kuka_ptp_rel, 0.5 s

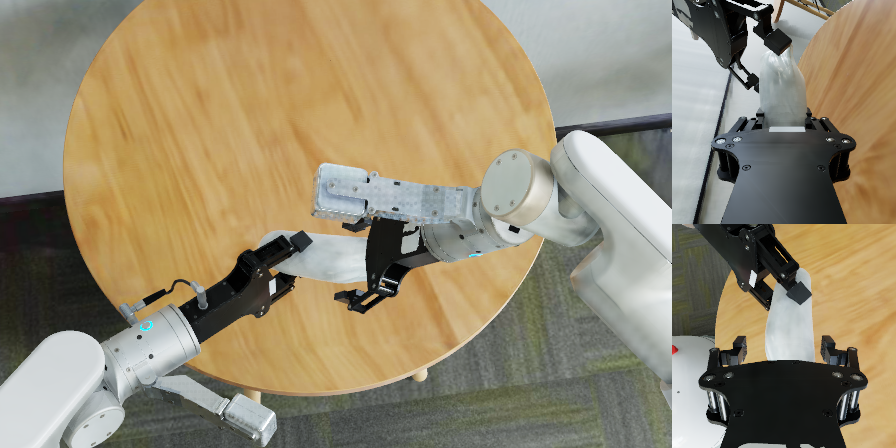R joints 48 22 -48 -82 -3 44 64, 473 0 134, 11 58 -81, 98 -19 0, 69. L joints -32 43 63 -76 39 -27 12, 487 58 111, 53 -82 -19, -28 4 -96, 38. Camera 178 40 1056, 34 -3 -94, -8 -100 0

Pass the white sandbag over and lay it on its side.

R: PTP_REL {A1 3.63, A2 9.23, A3 -0.86, A4 -6.03, A5 7.18, A6 1.29, A7 1.86}
L: PTP_REL {A1 -0.41, A2 0.21, A3 -1.63, A4 -0.08, A5 -13.54, A6 1.47, A7 -11.27}
L: GRIP(18.7)
